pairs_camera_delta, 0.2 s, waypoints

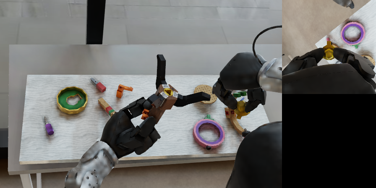R 214 25 780, 22 76 62, -82 -20 54, 17, tips -19 87 122, -17 111 114, -53 60 56. L 25 40 706, 77 -36 -53, 17 -68 71, 23, tips 2 67 127, 1 97 130, 42 40 58. Camera 780, 14 -61 -78

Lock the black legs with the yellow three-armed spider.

R: position x=+3 y=+0 z=+2 rotation rx=-0.3 ry=+0.6 rz=+0.8 grip=-17 | L: position x=+10 y=-1 z=+7 rotation rx=+1.4 ry=-1.6 rz=+0.0 grip=-23 thumb thumb_x=+0 thumb_y=+0 thumb_z=+0 index index_x=+0 index_y=+1 index_z=+0
